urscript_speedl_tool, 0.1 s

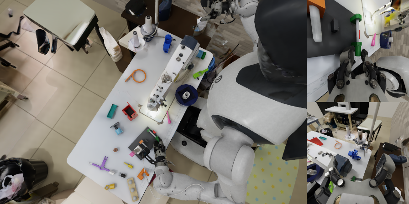R 263 680 702, -97 25 8, 9 1 100, 120. L 37 981 -20, -6 54 84, 47 -72 50, 18. Camera 1017, 0 97 24, 100 0 0

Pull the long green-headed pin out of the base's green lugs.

speedl(in_tool([0.000, 0.000, 0.000, 0.00, 0.00, 0.00]), a=5) # right
rq_move(0) # right
speedl(in_tool([-0.037, -0.001, -0.031, 0.02, -0.03, 0.01]), a=5) # left
rq_move(255) # left
